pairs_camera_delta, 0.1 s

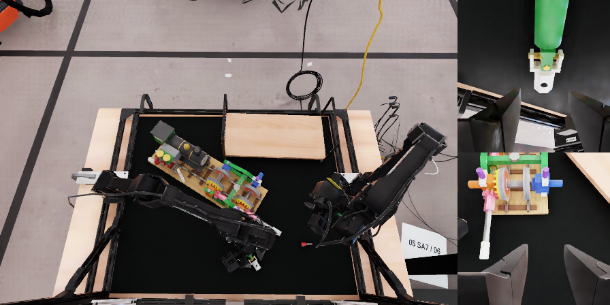R 247 143 840, -52 0 85, 54 -78 33, 28. L 85 365 925, 30 75 59, 84 -50 22, 36. Camera 1043, -1 -41 -91

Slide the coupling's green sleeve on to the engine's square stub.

R: position x=+0 y=+0 z=+0 rotation rx=+0.0 ry=-0.1 rz=+0.1 grip=-1 | L: position x=+4 y=+9 z=+7 rotation rx=-0.5 ry=+0.0 rz=-0.1 grip=-1
